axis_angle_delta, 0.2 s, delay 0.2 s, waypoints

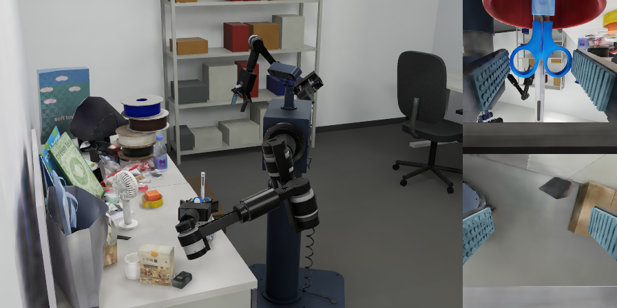R 351 -487 204, 29 1 -96, 64 -75 19, 84. L 303 513 131, 11 -96 -25, 99 11 0, 60. Base. Head 50 37. Camera -101 2112 911, 17 -92 -34, -98 -18 0

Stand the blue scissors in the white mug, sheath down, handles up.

right position: 0.0 0.0 0.0; rotation: -0.60 -0.76 0.25 0.1
left position: -0.1 -0.2 -1.4; rotation: -0.09 0.99 0.09 0.2; gripper: 7.3
base: 0.0 0.0 0.0
head: -0.1 0.0
